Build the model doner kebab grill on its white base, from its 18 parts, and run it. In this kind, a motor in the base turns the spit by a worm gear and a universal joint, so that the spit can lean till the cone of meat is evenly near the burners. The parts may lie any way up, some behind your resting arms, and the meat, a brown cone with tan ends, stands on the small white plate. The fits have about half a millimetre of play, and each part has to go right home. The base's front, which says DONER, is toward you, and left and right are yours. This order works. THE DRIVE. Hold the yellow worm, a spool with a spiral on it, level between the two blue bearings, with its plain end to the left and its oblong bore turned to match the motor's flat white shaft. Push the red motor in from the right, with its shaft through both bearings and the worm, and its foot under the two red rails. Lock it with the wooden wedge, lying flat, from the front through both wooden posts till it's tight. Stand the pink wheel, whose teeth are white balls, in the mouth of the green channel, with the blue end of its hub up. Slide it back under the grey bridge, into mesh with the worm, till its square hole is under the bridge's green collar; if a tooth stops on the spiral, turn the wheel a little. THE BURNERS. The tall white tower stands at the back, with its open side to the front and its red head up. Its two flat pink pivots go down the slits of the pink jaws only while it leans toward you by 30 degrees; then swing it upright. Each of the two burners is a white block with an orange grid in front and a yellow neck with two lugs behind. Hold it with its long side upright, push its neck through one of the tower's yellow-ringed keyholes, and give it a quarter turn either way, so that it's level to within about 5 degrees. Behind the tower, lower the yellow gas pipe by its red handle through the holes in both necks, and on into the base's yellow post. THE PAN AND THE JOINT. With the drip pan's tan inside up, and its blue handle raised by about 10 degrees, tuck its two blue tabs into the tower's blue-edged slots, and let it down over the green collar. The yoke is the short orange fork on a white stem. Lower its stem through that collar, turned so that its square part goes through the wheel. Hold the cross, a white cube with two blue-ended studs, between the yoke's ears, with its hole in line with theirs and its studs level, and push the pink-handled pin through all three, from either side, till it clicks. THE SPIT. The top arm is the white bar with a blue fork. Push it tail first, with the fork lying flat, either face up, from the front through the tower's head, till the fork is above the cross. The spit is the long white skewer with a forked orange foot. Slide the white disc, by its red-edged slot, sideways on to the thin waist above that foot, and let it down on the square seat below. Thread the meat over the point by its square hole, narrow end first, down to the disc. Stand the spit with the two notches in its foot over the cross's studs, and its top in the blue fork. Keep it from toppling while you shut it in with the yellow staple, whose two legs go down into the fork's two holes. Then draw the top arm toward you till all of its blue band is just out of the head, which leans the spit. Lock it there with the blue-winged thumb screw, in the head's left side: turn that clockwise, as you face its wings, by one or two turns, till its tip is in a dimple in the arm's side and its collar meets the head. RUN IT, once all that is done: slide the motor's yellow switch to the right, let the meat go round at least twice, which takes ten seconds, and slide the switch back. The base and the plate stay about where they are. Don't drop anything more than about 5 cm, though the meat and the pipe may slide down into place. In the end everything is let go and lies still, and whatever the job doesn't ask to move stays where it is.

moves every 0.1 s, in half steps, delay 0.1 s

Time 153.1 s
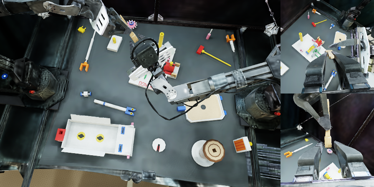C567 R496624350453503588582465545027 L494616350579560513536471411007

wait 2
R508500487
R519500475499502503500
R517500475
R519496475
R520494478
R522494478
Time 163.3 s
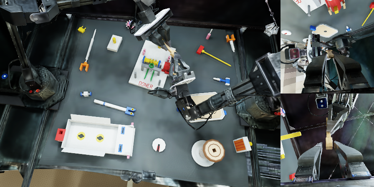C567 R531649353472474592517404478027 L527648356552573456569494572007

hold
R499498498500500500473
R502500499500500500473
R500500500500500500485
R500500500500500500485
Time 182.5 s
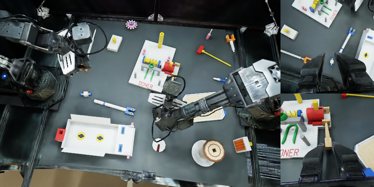C567 R534693338526550582595502468016 L457648340551585513525500403019

R504498513
R503500509
R502500512
R504500513
R503500516
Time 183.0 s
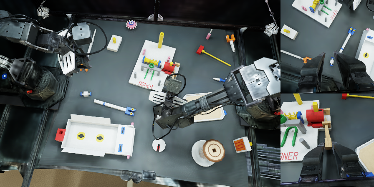C567 R535693340526550582595502468016 L457648340551585513525500403019

R504500511
R503498509
R504500511
R503498514
R504500511
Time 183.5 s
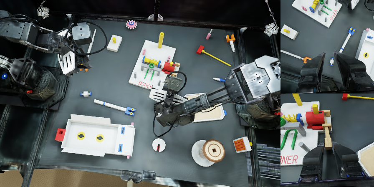C567 R535693342526550582595503468016 L457648340551585513525500403019

R502500506
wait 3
R502498506
R503498508
R504500511
R504500511
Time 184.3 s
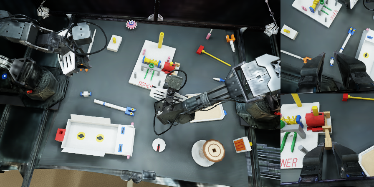C567 R536693344526550582595503468016 L457648340551585513525500403019

R504498511
R502500512
R504500511
R504500511
R504500511
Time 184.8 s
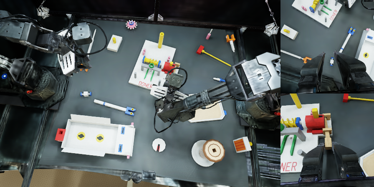C567 R536693346526550582595503468016 L457648340551585513525500403019

R502498512
R504500511
R504500513
R503498516
R504498518
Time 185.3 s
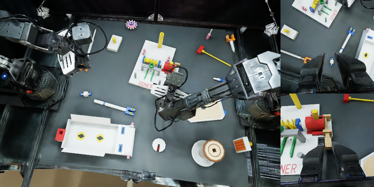C567 R537693347526551582595503469016 L457648340551585513525500403019

R504500520
R506498523
R500500500500500500490
hold
hold
